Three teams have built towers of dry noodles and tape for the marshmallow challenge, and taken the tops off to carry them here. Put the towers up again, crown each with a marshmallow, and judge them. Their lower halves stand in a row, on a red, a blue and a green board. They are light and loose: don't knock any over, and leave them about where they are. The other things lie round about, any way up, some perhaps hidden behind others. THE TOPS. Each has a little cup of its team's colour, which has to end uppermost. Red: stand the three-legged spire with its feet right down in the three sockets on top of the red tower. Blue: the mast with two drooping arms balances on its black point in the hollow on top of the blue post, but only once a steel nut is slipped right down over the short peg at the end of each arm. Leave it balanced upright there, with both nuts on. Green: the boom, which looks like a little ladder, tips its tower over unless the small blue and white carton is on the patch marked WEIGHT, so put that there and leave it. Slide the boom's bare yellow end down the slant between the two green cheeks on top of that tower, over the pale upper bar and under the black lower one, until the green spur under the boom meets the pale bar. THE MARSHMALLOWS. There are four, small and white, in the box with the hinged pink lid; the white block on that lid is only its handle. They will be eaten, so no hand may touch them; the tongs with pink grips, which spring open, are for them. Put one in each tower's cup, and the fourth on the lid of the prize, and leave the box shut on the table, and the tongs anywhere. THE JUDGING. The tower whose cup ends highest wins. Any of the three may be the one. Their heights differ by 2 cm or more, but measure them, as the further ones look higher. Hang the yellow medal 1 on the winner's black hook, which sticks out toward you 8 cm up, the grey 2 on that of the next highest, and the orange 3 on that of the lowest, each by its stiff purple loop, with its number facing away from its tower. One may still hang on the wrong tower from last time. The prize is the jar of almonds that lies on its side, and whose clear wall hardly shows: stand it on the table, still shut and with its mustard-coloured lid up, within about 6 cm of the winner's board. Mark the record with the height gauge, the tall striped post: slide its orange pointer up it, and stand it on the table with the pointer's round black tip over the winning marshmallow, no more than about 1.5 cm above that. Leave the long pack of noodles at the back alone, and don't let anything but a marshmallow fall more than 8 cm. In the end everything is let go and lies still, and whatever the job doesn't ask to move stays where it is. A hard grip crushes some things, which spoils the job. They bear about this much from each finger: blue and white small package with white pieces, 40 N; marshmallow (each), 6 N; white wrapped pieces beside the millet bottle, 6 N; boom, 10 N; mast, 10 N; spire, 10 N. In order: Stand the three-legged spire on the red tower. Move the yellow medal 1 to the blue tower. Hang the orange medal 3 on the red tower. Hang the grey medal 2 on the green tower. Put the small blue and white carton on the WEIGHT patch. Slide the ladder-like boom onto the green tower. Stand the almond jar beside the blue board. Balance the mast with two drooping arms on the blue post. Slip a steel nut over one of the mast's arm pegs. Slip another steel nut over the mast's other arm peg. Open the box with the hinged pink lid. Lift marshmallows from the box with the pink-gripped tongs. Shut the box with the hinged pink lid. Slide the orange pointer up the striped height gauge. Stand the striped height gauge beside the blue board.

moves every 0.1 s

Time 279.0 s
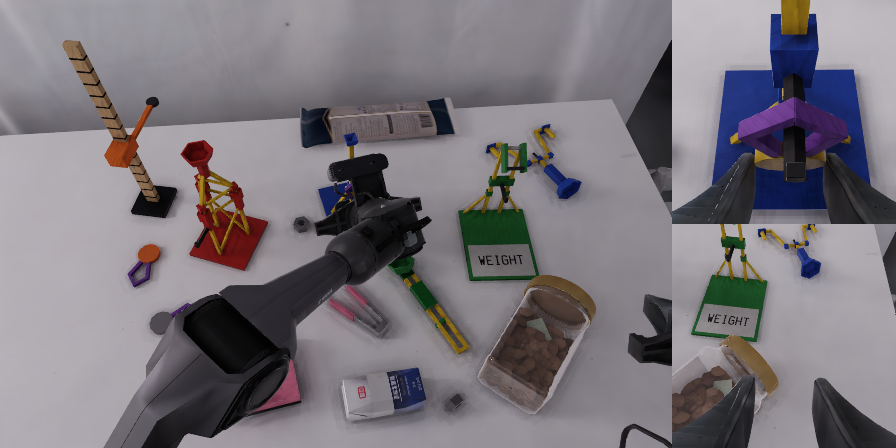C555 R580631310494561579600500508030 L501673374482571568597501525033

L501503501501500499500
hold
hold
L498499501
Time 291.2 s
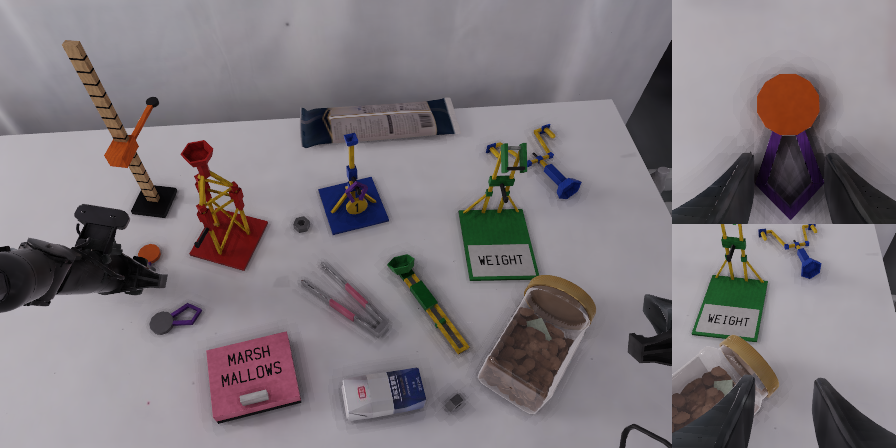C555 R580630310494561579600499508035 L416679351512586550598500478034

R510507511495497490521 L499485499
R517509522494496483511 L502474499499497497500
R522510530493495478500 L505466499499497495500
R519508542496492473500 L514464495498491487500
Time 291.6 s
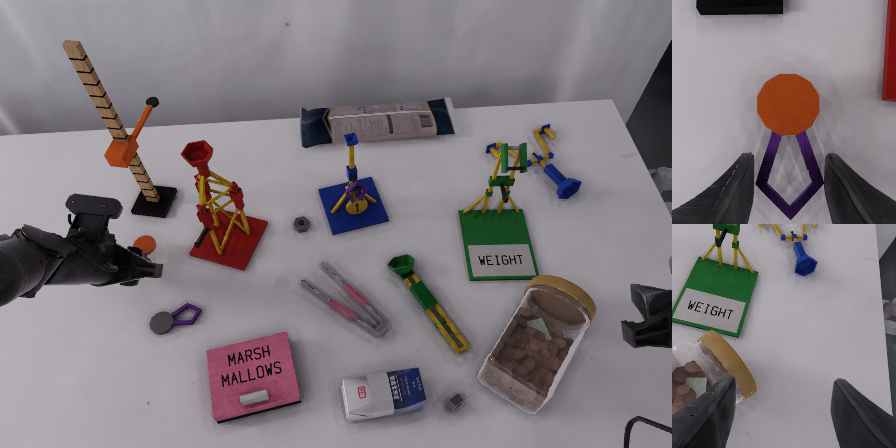C555 R583633318499566575597483517051 L416672351512586550598497481034

R514505551499489471500 L521465491497485480500
R501502558503486472500 L528466488494481474500
R490500562506483473500 L533465486493479470500
R476501562508481477500 L536464483491478467500
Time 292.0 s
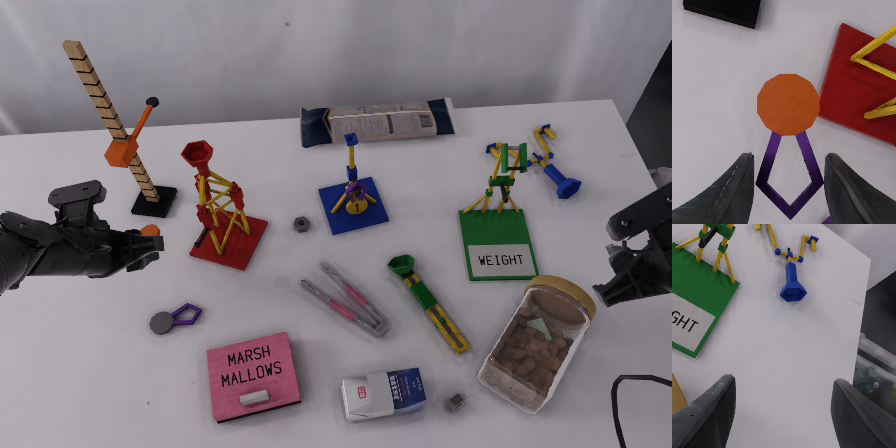C555 R581636335505565576584456532051 L424661349524583551596471502034

R466500561510479479500 L537463481490479466500
R455502556511478484500 L539466477488480466500
R448503553512477487500 L541469474486482466500
R442504547512477491500 L542472474484484465500
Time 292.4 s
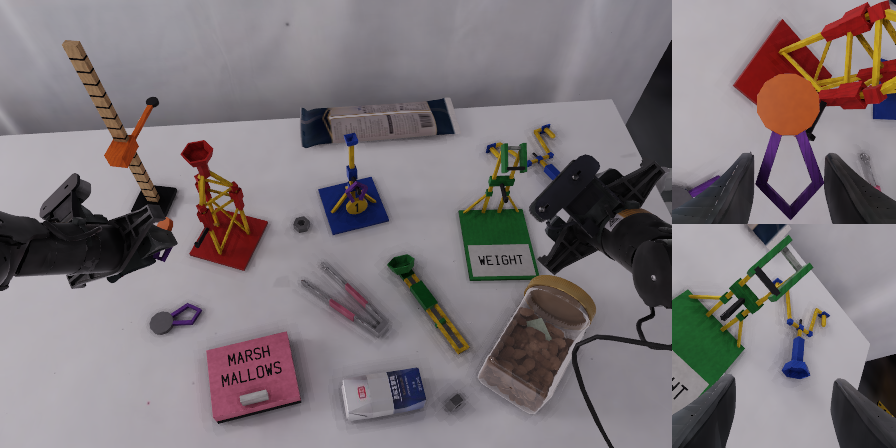C555 R565638353495556582565439545051 L436650343542576550576441527034

R438504542512476493500 L544475476484486464500
R432504536512475497500 L546481482482487464500
R428505531511474499500 L546486488481488464500
R424506524511473501500 L544494496481489467500
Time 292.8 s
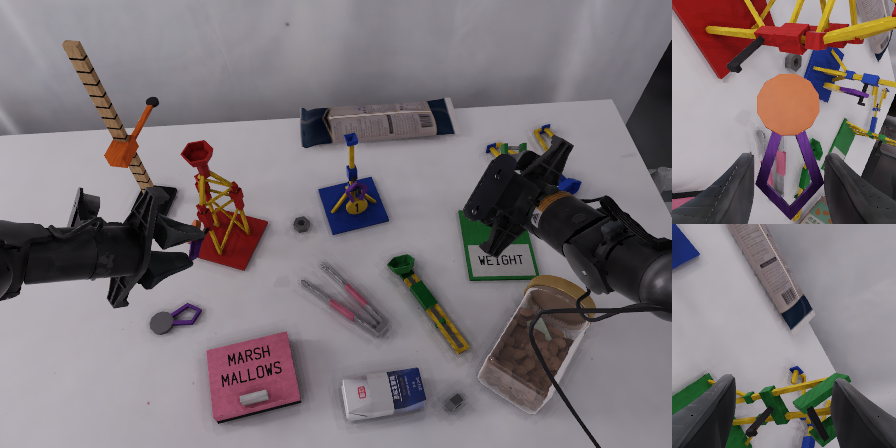C555 R543640363475548584549431554051 L449644340561564548543423548034

R423506518510473503500 L542502501481490469500
R422507511509472504500 L536508505482492473500
R421507506508472505500 L532510507484493477500
R421508499507472507500 L525510506486494482500
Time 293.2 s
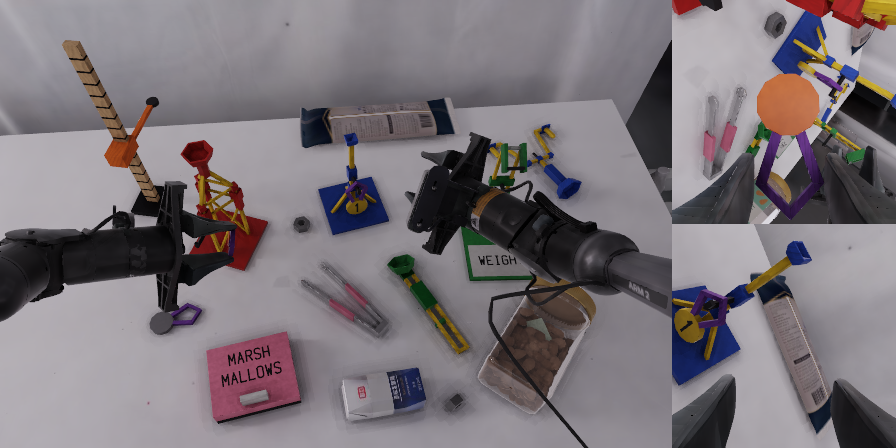C555 R519643367449539577535428560051 L460647343572553545515425565034

R421509493506471508500 L521509505489495485500
R423510485505471509500 L514504502493498490500
R424511480504470509500 L509501500497500494500
R430512474502471509500 L506498497498501497500
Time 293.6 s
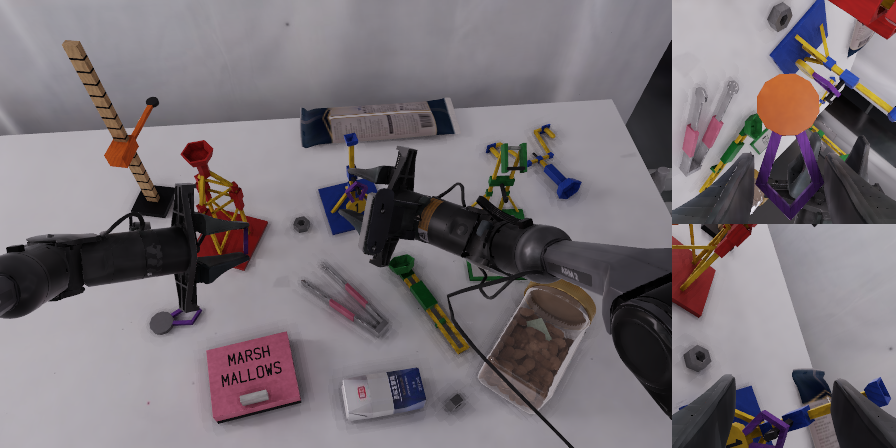C555 R494647362425530559522428565051 L463650344574550545505429570034

R435513471501472509500 L505497497499501497500
R446512469500475508500 L505497497499502497500
R455511470499478507500 L505497497
R466509473499482506500 L504498497
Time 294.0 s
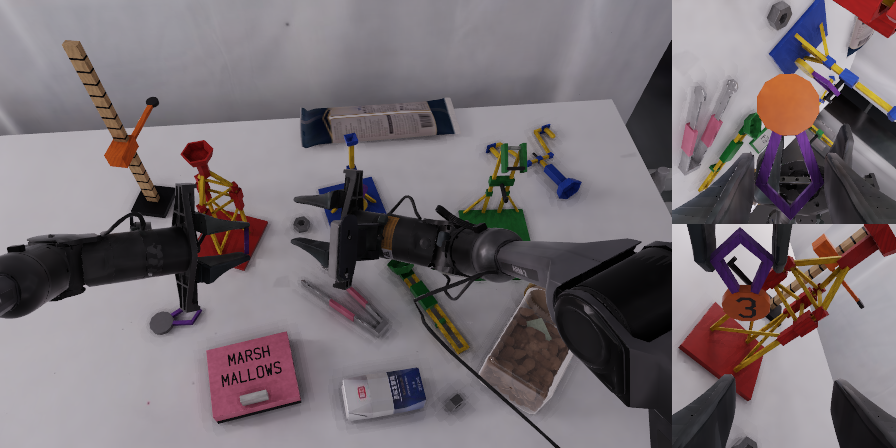C555 R477651353411523538511429569051 L463650344574549545505429570034

R473507477499485505500 L504498497
R484505484499490504500 L504497497
R491502490499494502500 L504497497
R496501494499496502500 L504497497
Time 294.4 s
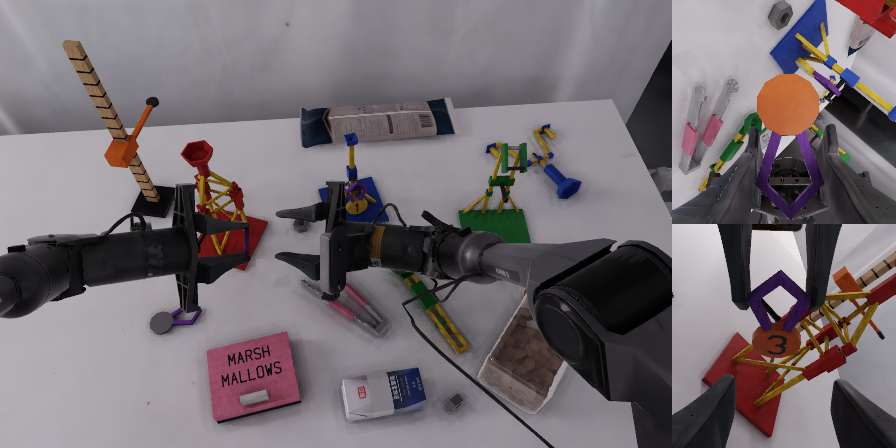C555 R473653349407521530507429570051 L463650344575549545505429570034

R498501495499497501500 L504497497
R498501495 L504497497
R499501495 L503498498
R499501496 L502499499
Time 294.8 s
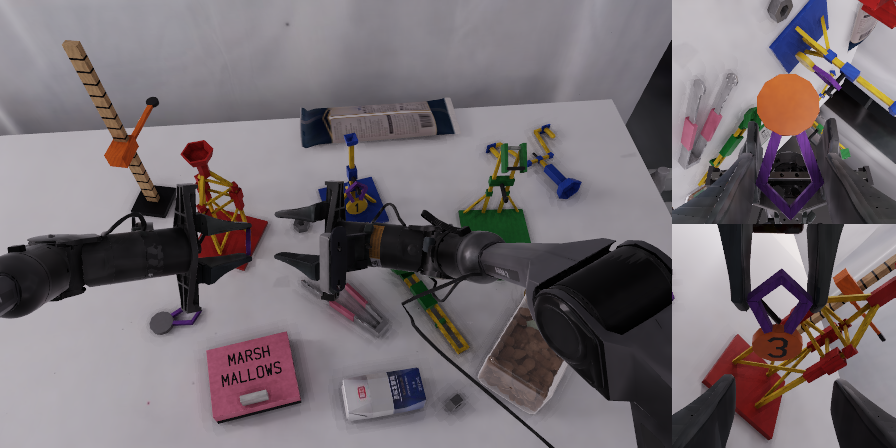C555 R472653349407521529507429571051 L464649344576548544505429570034

R499501496
R499501496
R499501496
R499501496
R499501497
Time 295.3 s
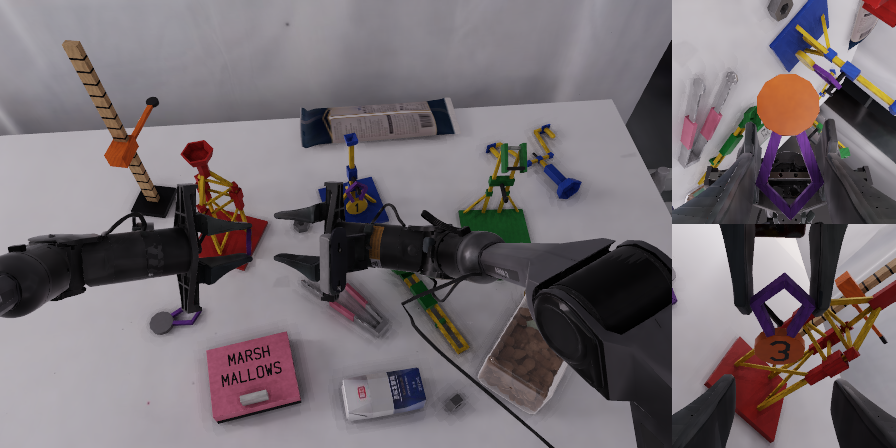C555 R472653349406520528506430571051 L464649344576548544505429570034

R499501498
hold
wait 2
R494501502
R488502504500500499500
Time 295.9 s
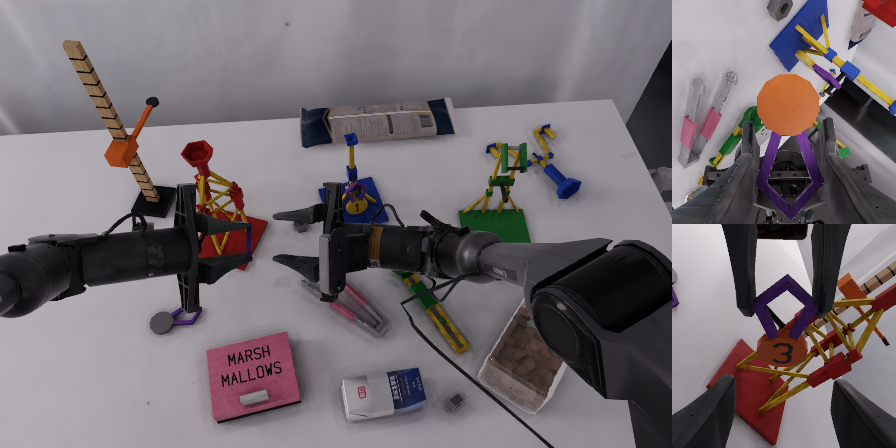C555 R471653349406520527506430571051 L464649344576548544505429570034

R484503505
R484505505
R488506505
R491505505
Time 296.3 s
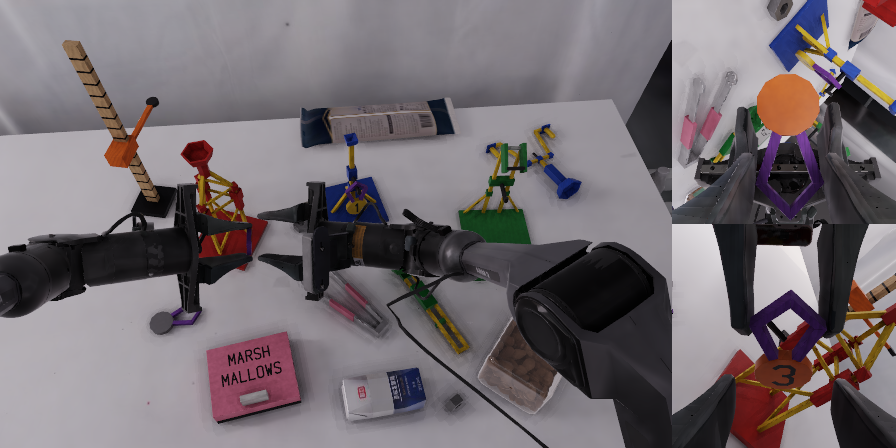C555 R466653349406520526505430571051 L464649344576548543505429570034

R492505506
R492504506
R495503505
R495503504
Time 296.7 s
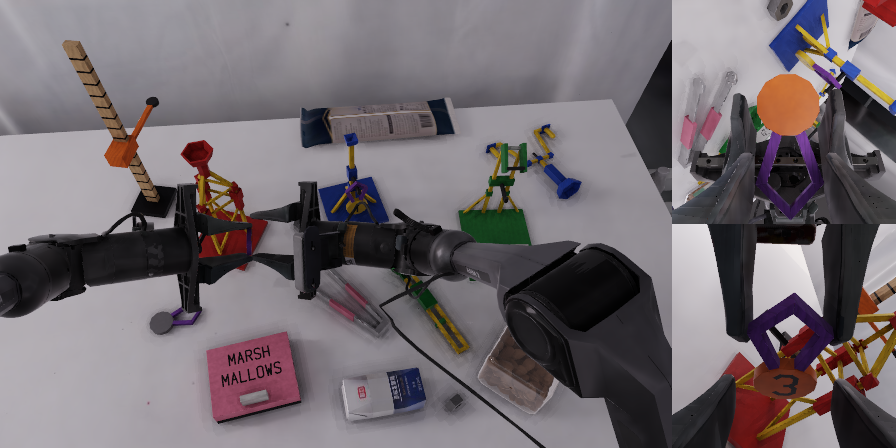C555 R464654350406520526504430571051 L464649344576548543505429570034

R495503505
R496503504
R498502504
R500502503
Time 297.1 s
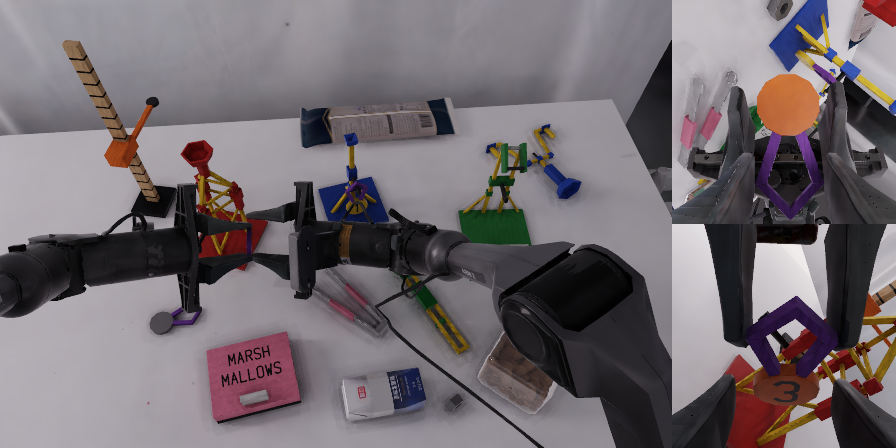C555 R462655350406520526504430571051 L464649344576548543505429570034

R500501503
R500502503
R500502503
R501502503
R501502503
R501501503
R501502503
R501501503
R501501503
R501501503
R501502503
R501502503
R501501502
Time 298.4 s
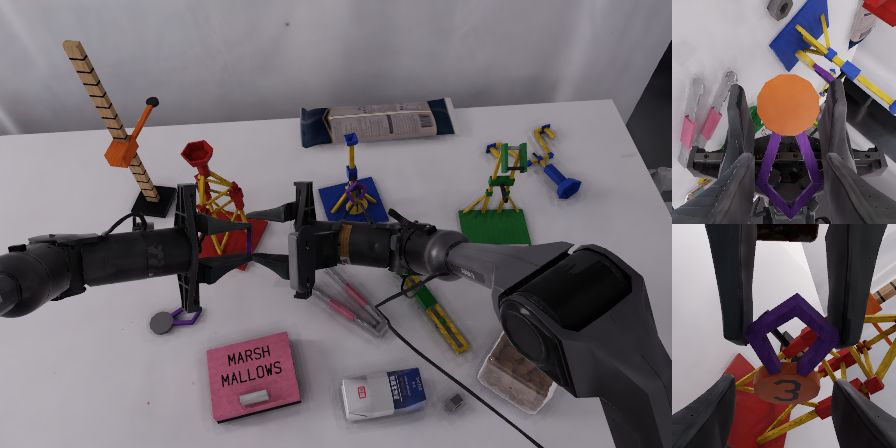C555 R462655351406521526504430571051 L464649344576548543505429570034

R501501502
R501501502
R500501502
R500501502
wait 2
R500500501500501500495
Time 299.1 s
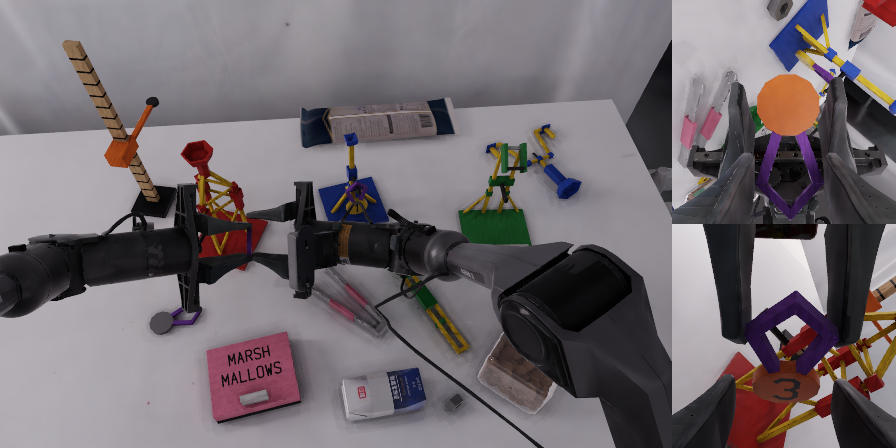C555 R462655351406521527505430571050 L464649344576548543505429570034

R500500501500501500495
R501500500500501500490
R501501500500501500490
R501501500500500499490
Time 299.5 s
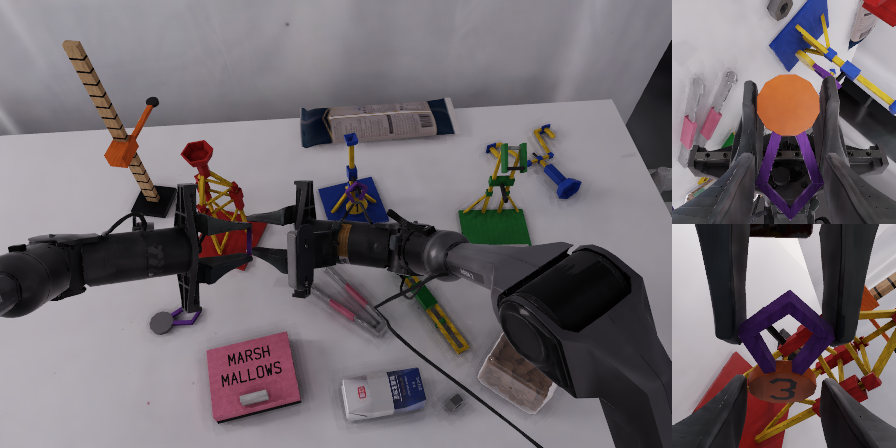C555 R462655351406521528506430571037 L464649344576548544505429570033

R501501499500500499490
R501501499500500499490
R501501499500500499491
R501501499500500499495
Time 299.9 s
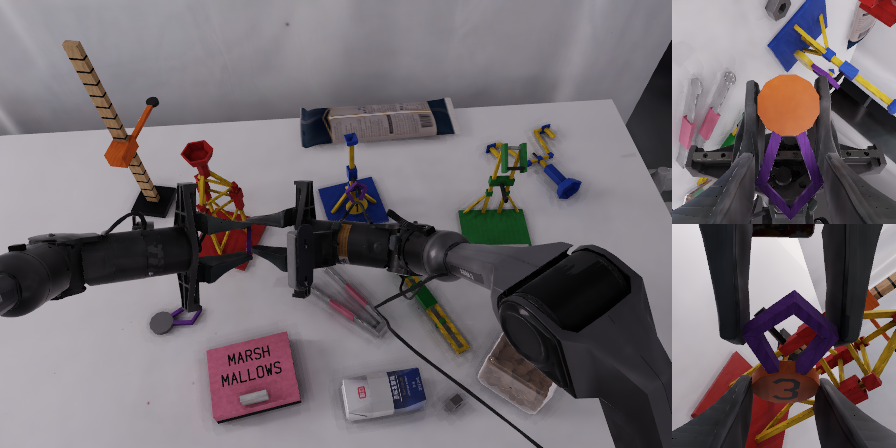C555 R462655351406521528506430571033 L464649344576548544505429570033

R501501499500500499495
R501501499500500499495
R501501499500500499505
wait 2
L500500499500500501516
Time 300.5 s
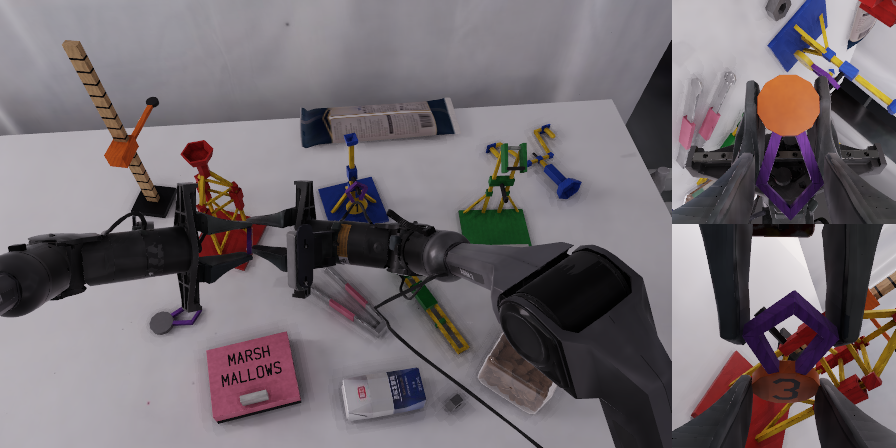C555 R462655351406521528506430571033 L464649344576548544505429570036

L500500499500500501516
L500500499500500500510
hold
hold
R499498500
R499498500
hold
hold
R500498500
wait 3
R499498499
R499498499
hold
L491495497
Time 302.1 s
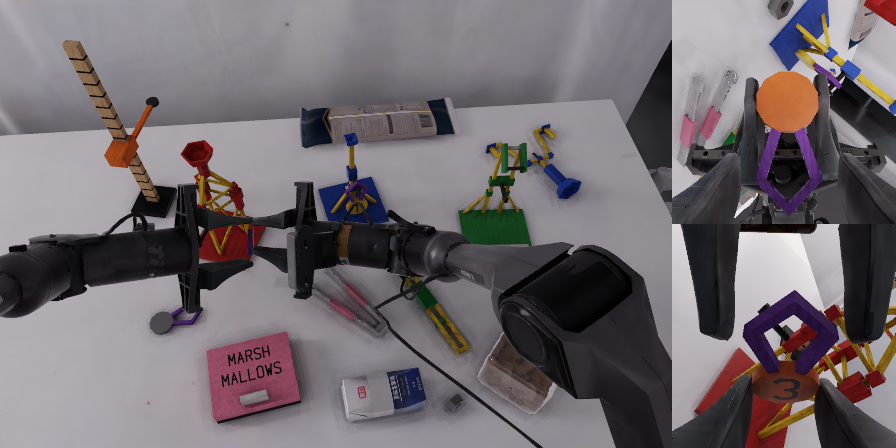C555 R462656351407522528505430571033 L464649343576548543504429570048

L482490493500499501500
L474486488501500502500
L470486483502501504500
L471489479509504511500
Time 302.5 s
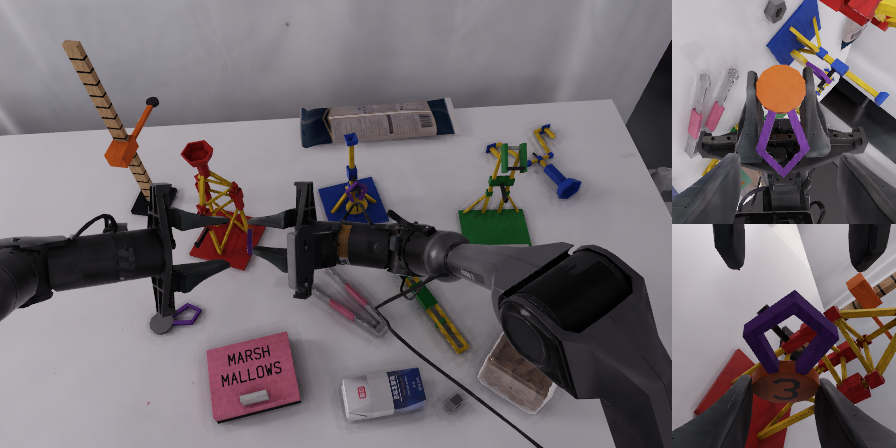C555 R462655351407522528505430571033 L457644340575549545506427568048

L473493476515506518500
R493498497495503499500 L473496473521509525500
R485496494489506497500 L470498473524510529500
R476495489482512495500 L467499474525510532500
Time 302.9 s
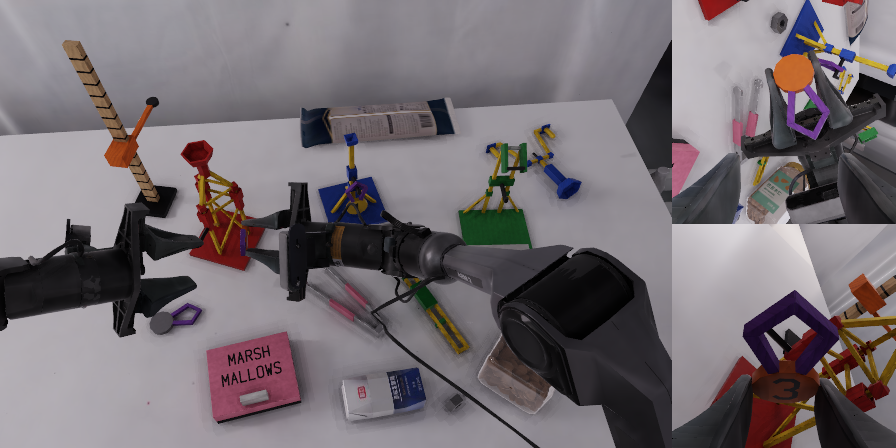C555 R460654349408525529506435576033 L449641330567556549531419550048

R471495488477517494500 L466498475525511533500
R470492487474523495500 L466496476524510534500
R472489488473527496500 L467494477524510535500
R474490491474531499500 L467492478524510535500
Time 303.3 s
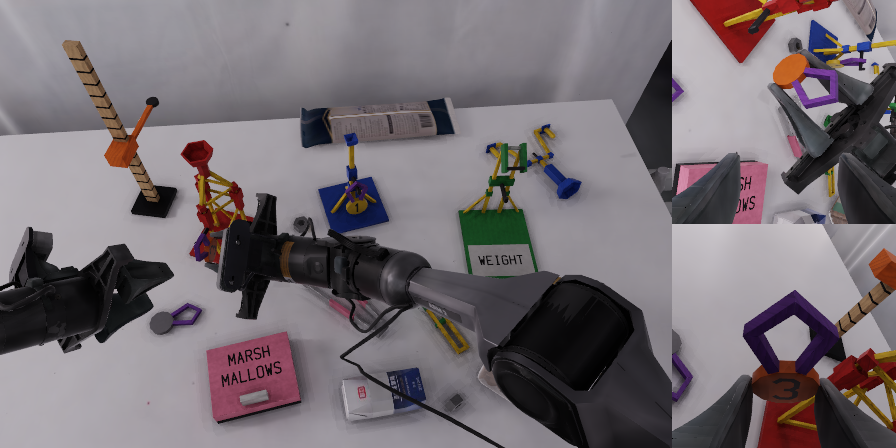C555 R449652343418541540520456588033 L440638321552563558564426523048

R475491493475533501500 L468491479524509535500
R477498497478535502500 L469490479523509536500
R478504499480536504500 L471489479522509536500
R482516502483538505500 L473489481519508536500
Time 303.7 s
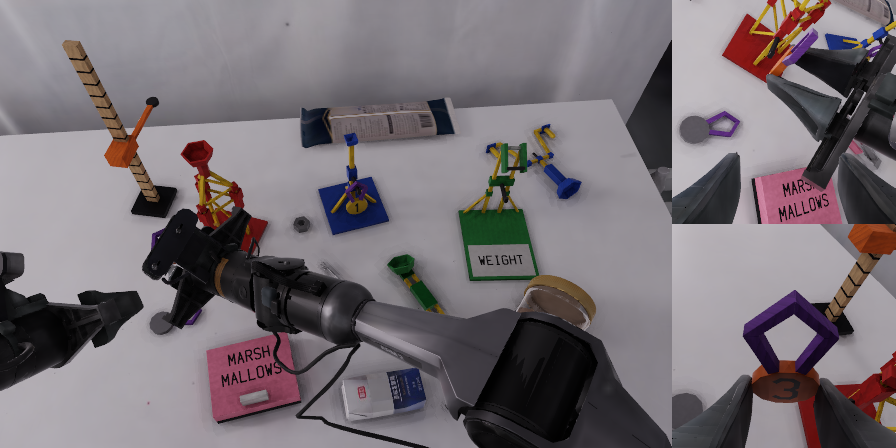C555 R440649340434550556553479582033 L433633313536564568588453498048

R486525504486539505500 L475490482517507535500
R493532503490540506500 L478492485514506531500
R498535502493541507500 L480493488512504528500
R506534501496540508500 L483495491509503523500
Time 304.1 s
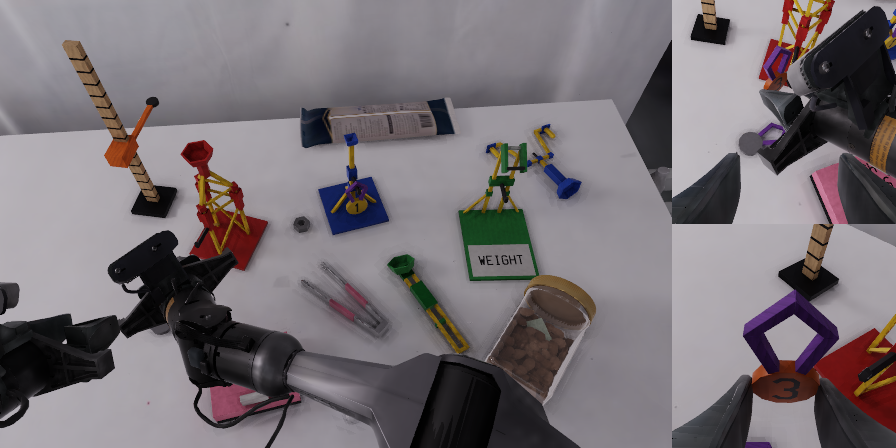C555 R435659339457554572583493555033 L429630307521562575598485485048

R512533501499539507500 L485496493508501519500
R519528507501533506500 L488497497505500512500
R523524513503527505500 L490499500502499507500
R521516520503517502500 L492499502501498504500
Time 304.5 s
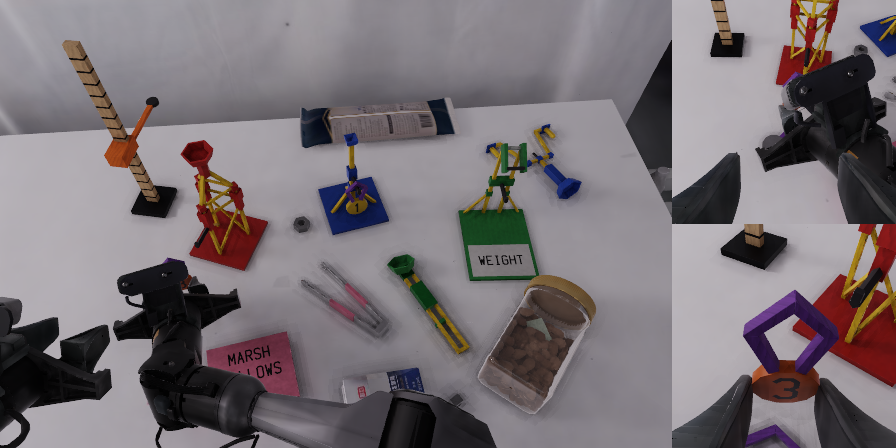C555 R438668339478552582597502525033 L427629305516561578598497482048

R517509526503509501500 L493499502501498503500
R513503521502504499500 L493499503501498502500
R510500515502502498500 L493499503501498502500
R506500508502501498500 L494499503501498502500
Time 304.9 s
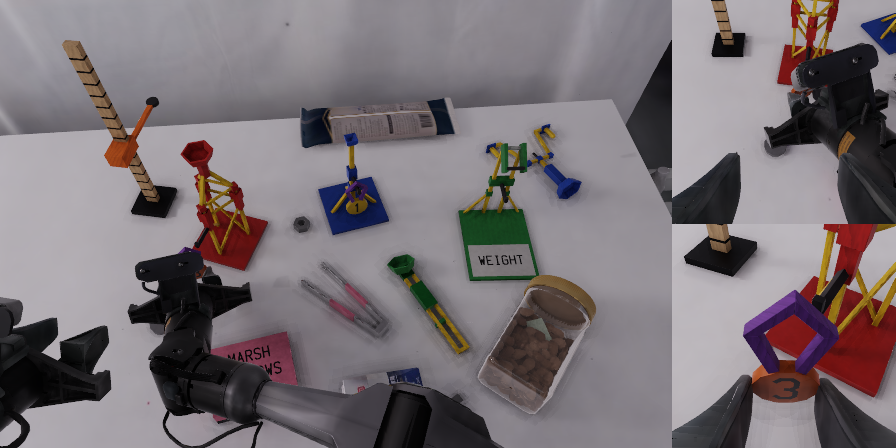C555 R441670345482551584598503520033 L427629305516561578598498481048

R503500504 L494499503501497501500
R503500504 L494499503501497501500
R504501504 L493499503501497501500
R504501503 L494499502
R504501504 L494499502
R504501504 L494499502
R504501503501501498500 L494499503
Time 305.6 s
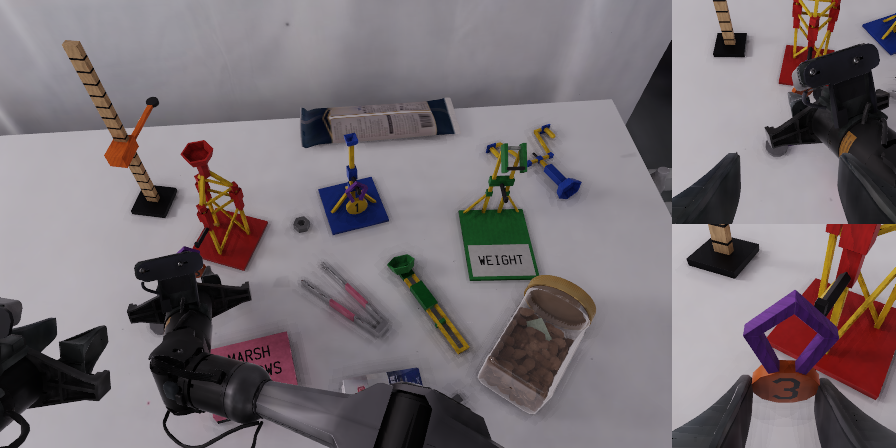C555 R441670345481551584598503520033 L427629305515561578598499482048

R504501503501501498500 L495499503
R504501503501501497500 L495499503
R504501503501501497500 L494499503
R508502510502502496500 L494499503
R512503515503503495500 L495499503
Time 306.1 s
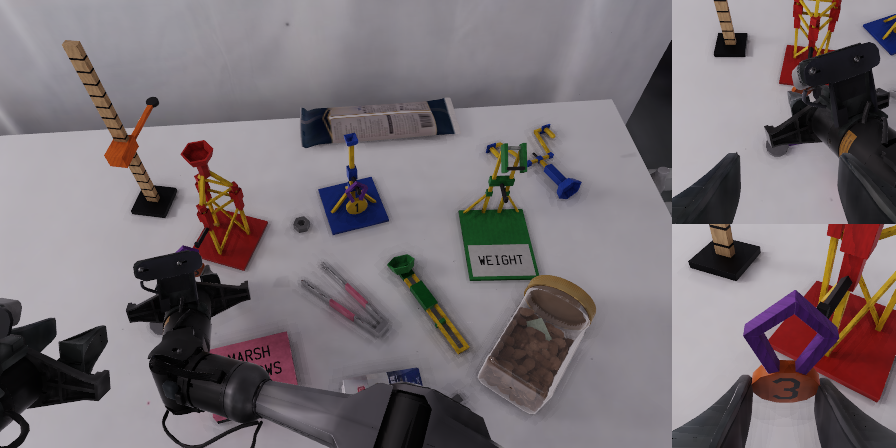C555 R441669345481551584598503520033 L426629305515561578598499482048

R514503520503503495500 L495499503
R515503522503502496500 L494499503
R514502521502502496500 L494499503
R512501520502501496500 L494499503
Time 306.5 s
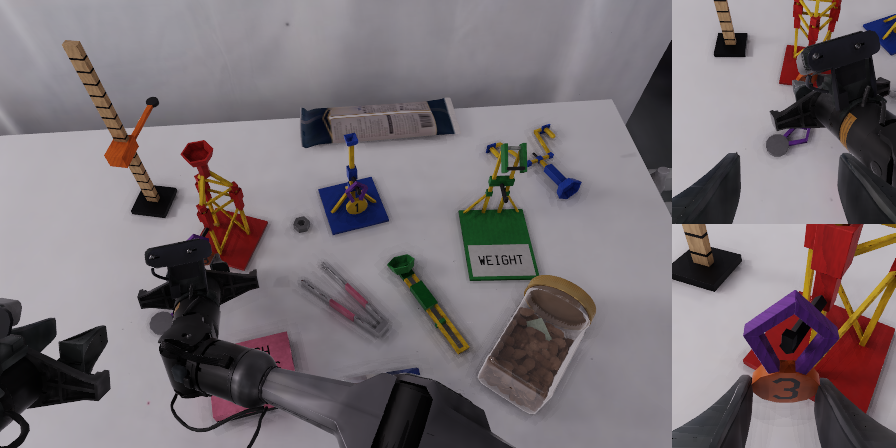C555 R444670351484550585598501518033 L426629305515561578598499482048

R508502514502500496500 L495499503
R505506509501500497500 L495499502
R504509505 L495499502
R503509504 L495499502
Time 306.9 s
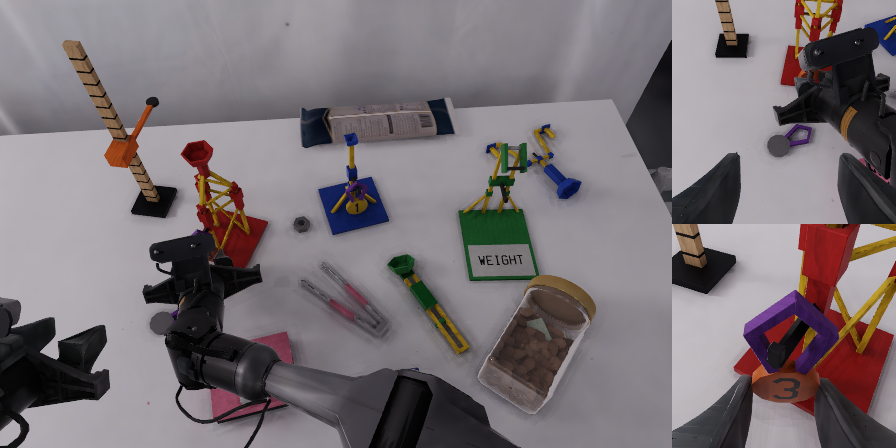C555 R444671353483550585598501519033 L426629305515561578598499482048

R504509504 L496499502
R505509504501501497500 L496499502
R502506502501501499500 L496499502
R500503501500500500500 L497499502
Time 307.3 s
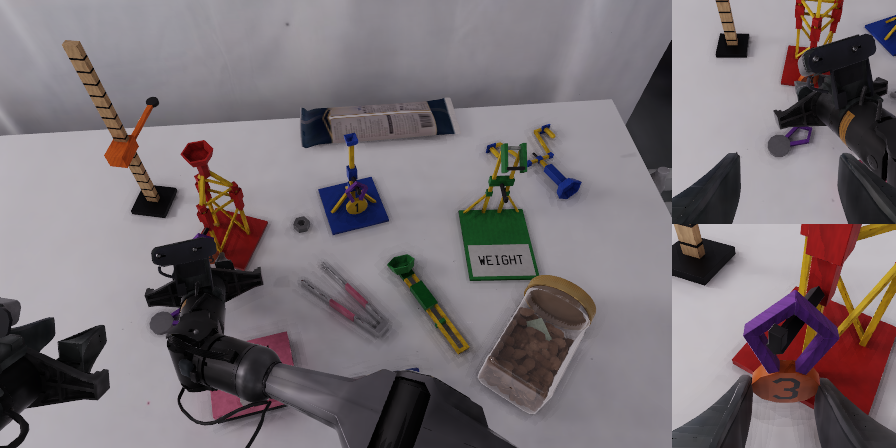C555 R444673352483550585598500519033 L426629305515561578598499482048

L497499502
L496499502
R502501501 L496499502
R502501501 L496499502
R502501501 L496499502
R502501501 L496499502
R502501501 L496499502
R502501501 L496499502
R502501501 L496499502
R502501501 L496499502
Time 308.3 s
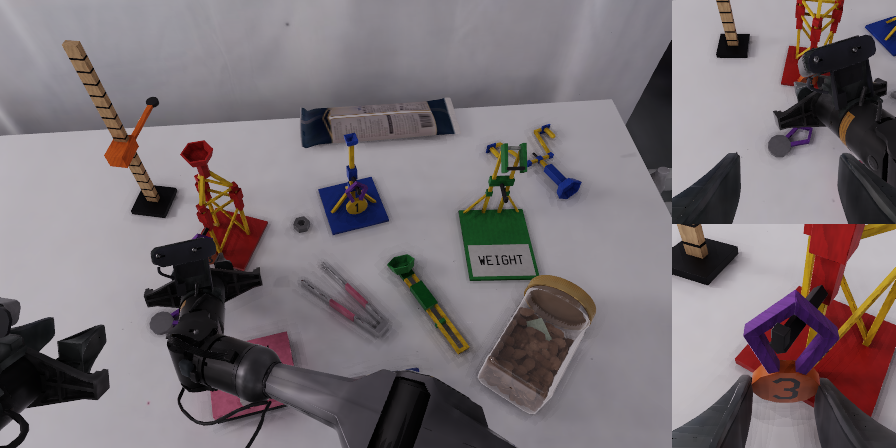C555 R444673352483550585598501519033 L426629305514560578599499483048

R502501501 L496499502
L497500501
L498500501
hold
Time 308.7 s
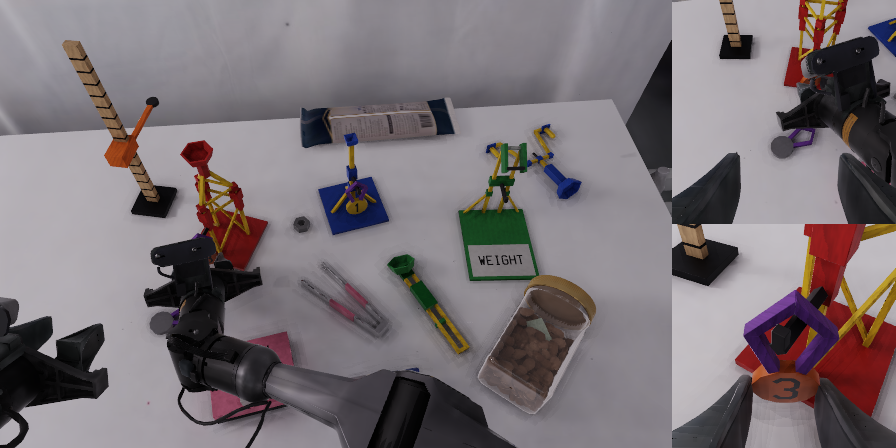C555 R444673352483550585598501520033 L426628305513560579599500483048

R501502501500500500514
R501501501500500500512
R501501501500500500507
hold
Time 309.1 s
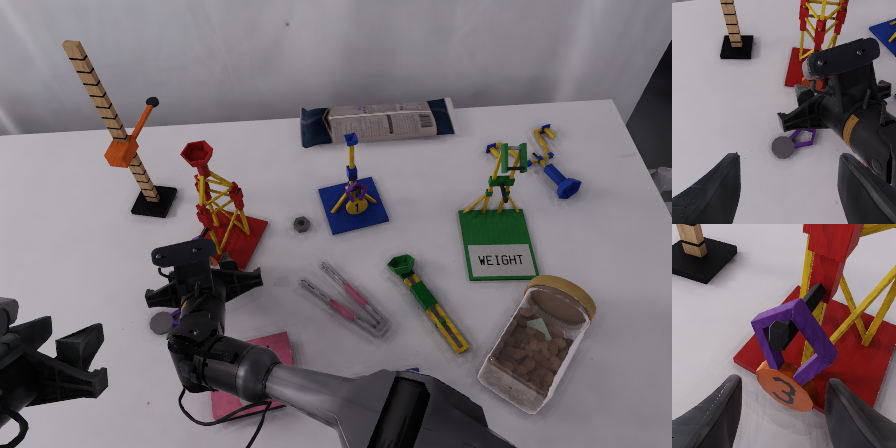C555 R444673352483550585598500520044 L425628305513560579599500484048

hold
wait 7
R501496493
R501493487 L500501500
R502488479 L501503503496505503500
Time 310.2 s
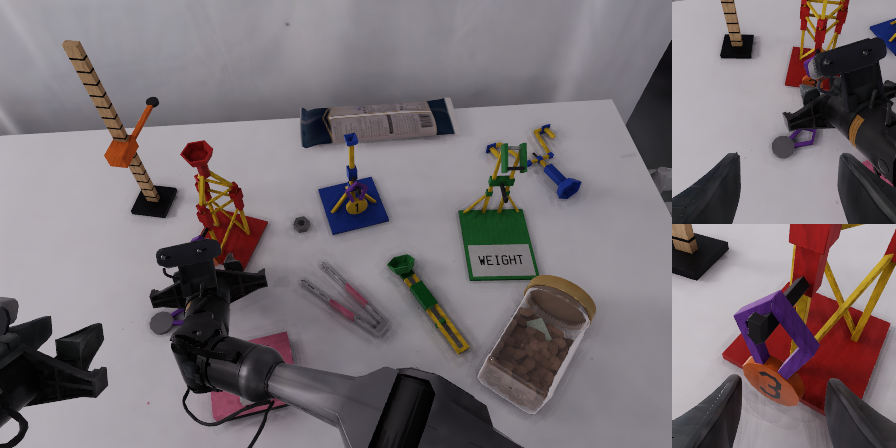C555 R446673352484551585598500518044 L425629305513561578599500484048

R501483474 L503505507492510505500
R502479473499492497500 L503509511488517509500
R504476477497486494500 L505512513485522511500
R509474480495477491500 L506520515482526513500
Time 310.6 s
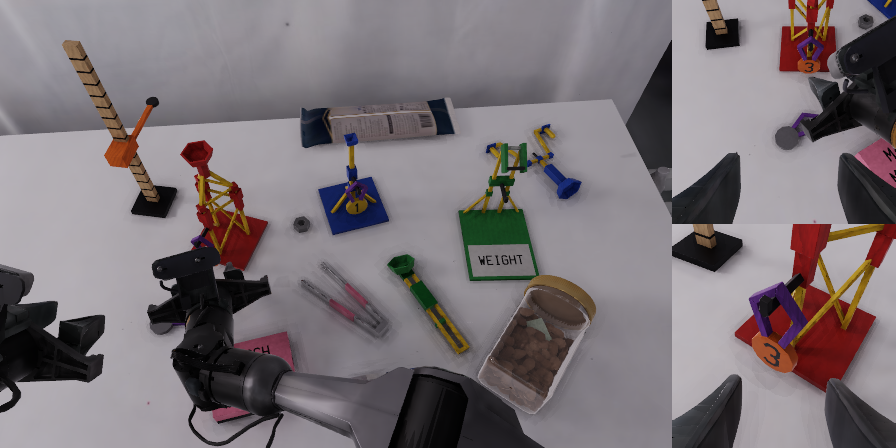C555 R448667344479553582596496527044 L424631311519571568595505468048

R512472483495471490500 L506526516480528515500
R518472482496468490500 L506532517479528516500
R521472480498468491500 L506536517480528517500
R525471475501467492500 L506539517480528517500
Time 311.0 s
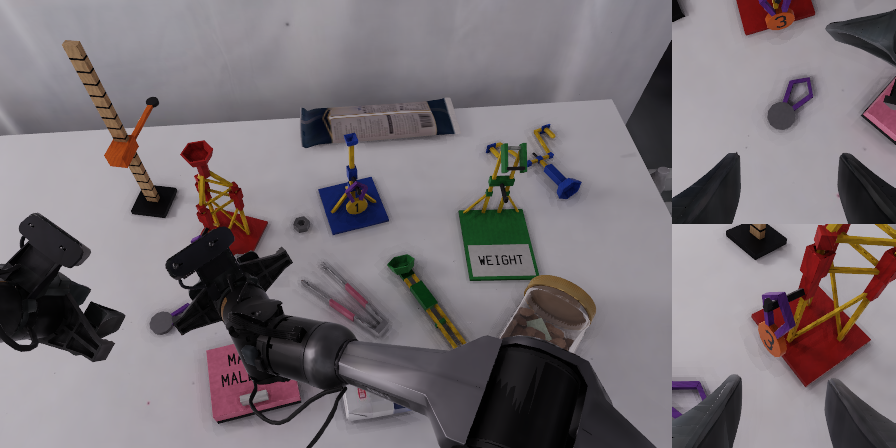C555 R455657338459560569580488558044 L425642318523588542580508440048

R527469472504467493500 L506539517481528517500
R531467470507467495500 L507539517481528518500
R533466469510468496500 L507538516482529518500
R536466467513469498500 L506535514483527517500
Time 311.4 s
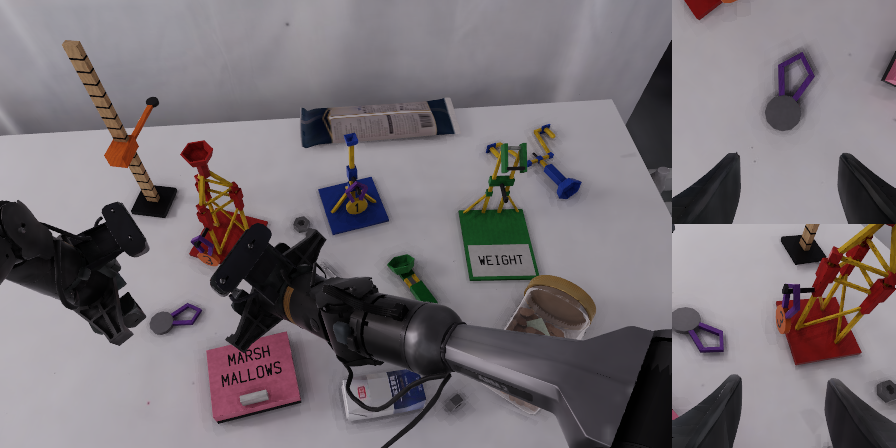C555 R467646329440558555554480582044 L427655326514597517557506418048

R538466466516470498500 L505531512485525516500
R540466465519471498500 L504528509488521514500
R541466465522472499500 L503526507490517512500
R541468464523475501500 L501523502494511507500
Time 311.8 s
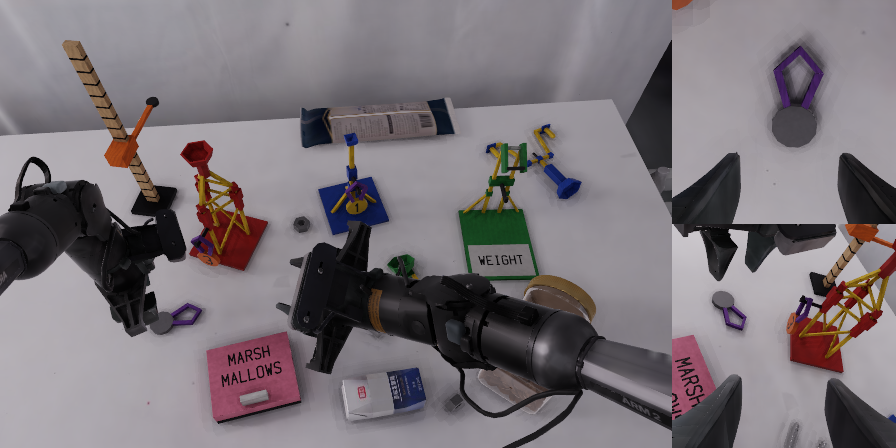C555 R482635319425549544527462589044 L428666330503600503538501407048

R542469462525476502500 L500521498496506504500
R541471460527477502500 L500512497498503502500
R540472458528479503500 L501507497
R535476457529481503500 L501503496
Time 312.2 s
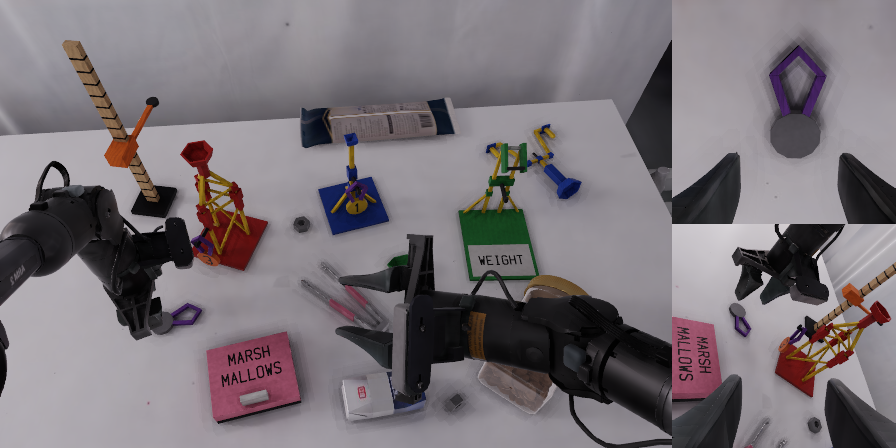C555 R497626307413535536508438578044 L428669331502600501536500407048

R531479457528484503500 L501501496
R525483461526487503500 L501501495
R520486465523489503500 L501501495
R514490472519491502500 L500501495
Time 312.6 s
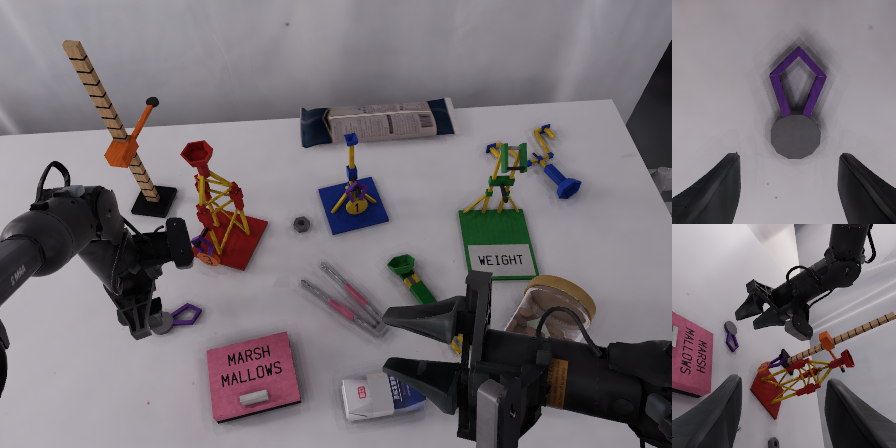C555 R506620295407522531500419558044 L428669331502600501535500406048

R511492477515493502500 L500501495
R506494487509496502500 L501501496
R502496494505498502500 L500501495
R500497498 L500501495
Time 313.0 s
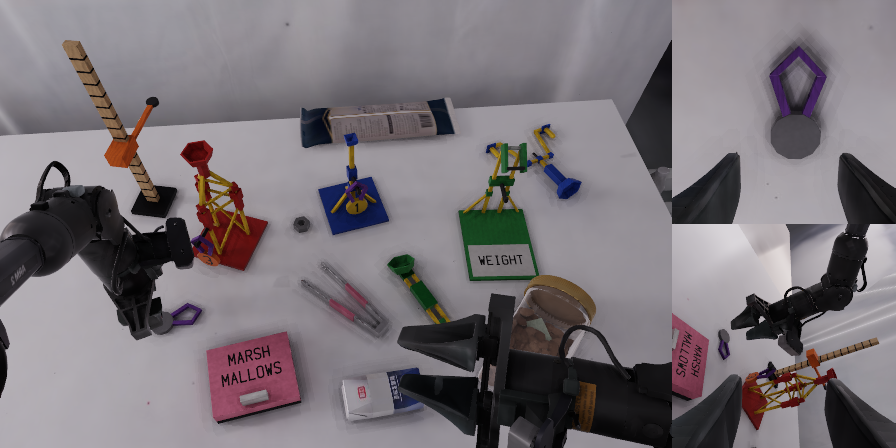C555 R509619291406518528498413549044 L428669331502600501535500406048

R499498500 L500501495
R499497501 L501501495
R499497501 L501501495
R499497501 L500501496
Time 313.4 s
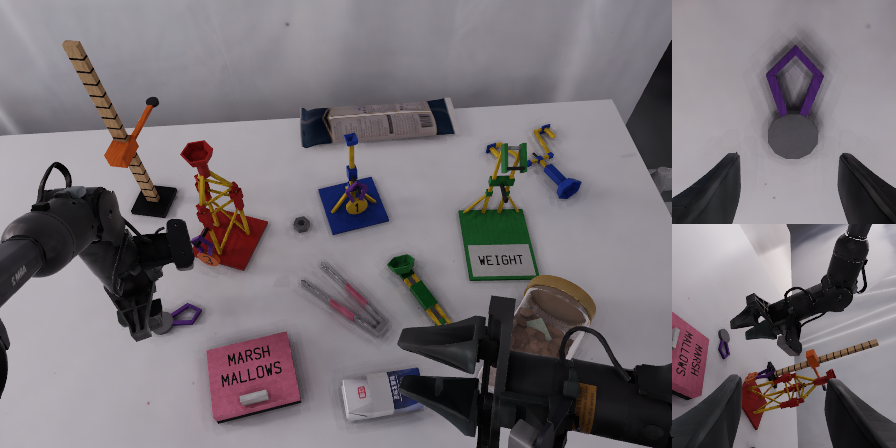C555 R509619290406518528498413549044 L429670330501600500535500406048

R499497501 L500500497
R499497501 L500500497
R499497501 L500500497
R499497501 L500500497
R499498501 L500500497
L500500497
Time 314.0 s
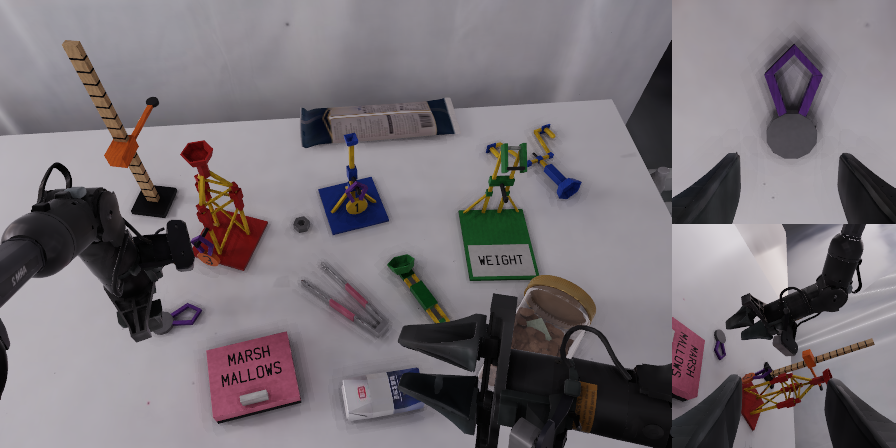C555 R509619291406516529500413548044 L428670330501600500535499406048

L501500498
hold
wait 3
L500507500
L500514500
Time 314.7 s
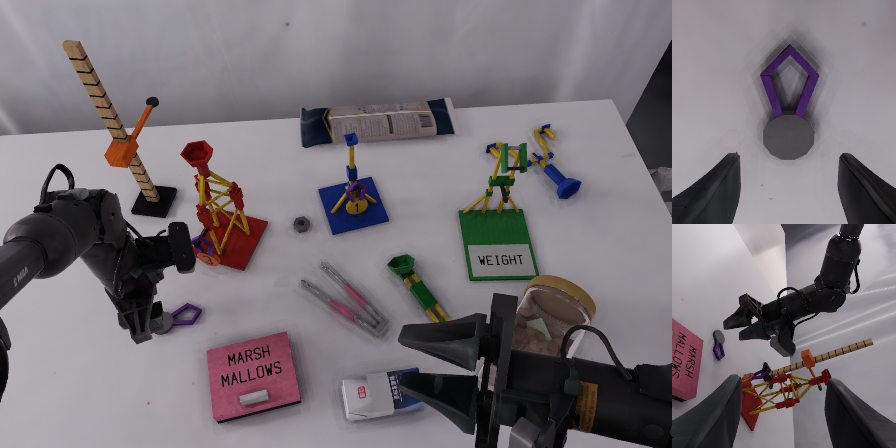C555 R509618291406516529500413548044 L429671330501600500534499406048

L500515500
L500516501
L500515501
L500514501
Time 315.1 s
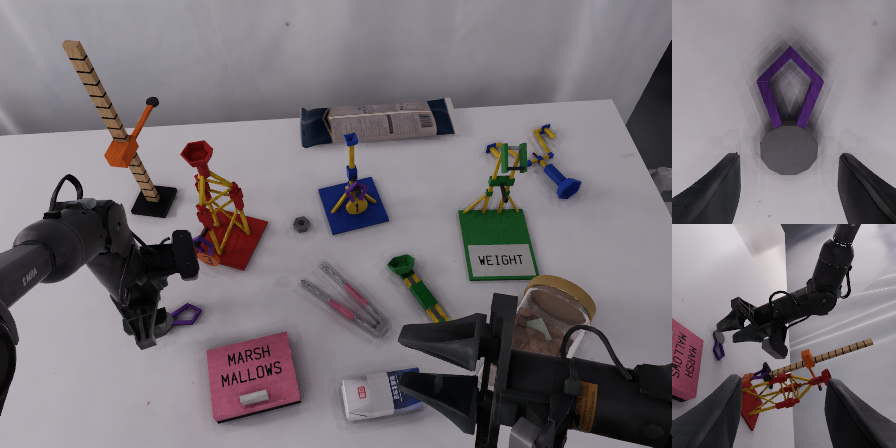C555 R509618291406516529500413548044 L429675330501600500534499406048

L500512501
L501508501
L501508501
L500509500
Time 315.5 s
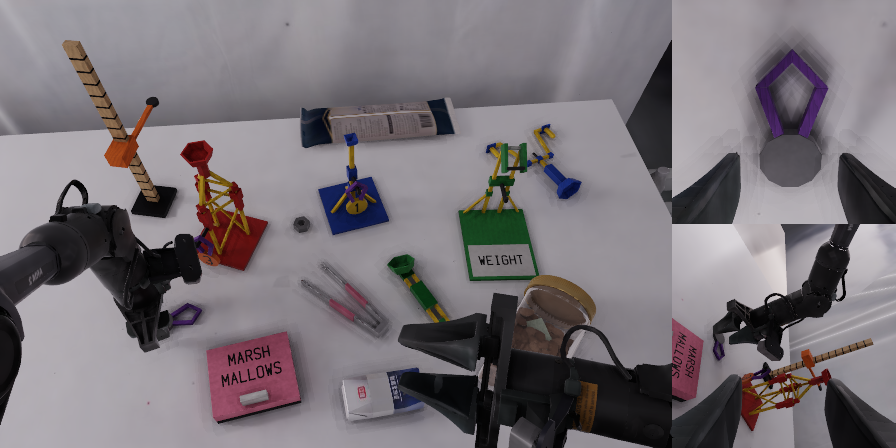C555 R509618291406516529500413548044 L429677330501600500534499406048

L500511500
L500509500
L500506500
L500503501
